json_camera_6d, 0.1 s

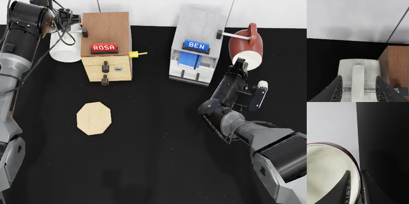R 253 -97 914, 50 -60 63, -6 70 71, 10. L -248 -210 831, -5 -24 97, 100 -6 4, 38. Camera 884, 0 -40 -92
{"right": {"position": [0.253, -0.097, 0.914], "rotation": [0.866, 0.393, -0.308, -0.063, 0.697, 0.714], "gripper": 0.010}, "left": {"position": [-0.248, -0.210, 0.831], "rotation": [-0.050, -0.970, -0.239, 0.997, -0.061, 0.038], "gripper": 0.038}}

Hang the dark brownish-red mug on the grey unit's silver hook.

{"right": {"position": [0.244, -0.095, 0.923], "rotation": [0.866, 0.384, -0.320, -0.046, 0.699, 0.713], "gripper": 0.000}, "left": {"position": [-0.248, -0.210, 0.831], "rotation": [-0.051, -0.970, -0.238, 0.997, -0.062, 0.038], "gripper": 0.038}}
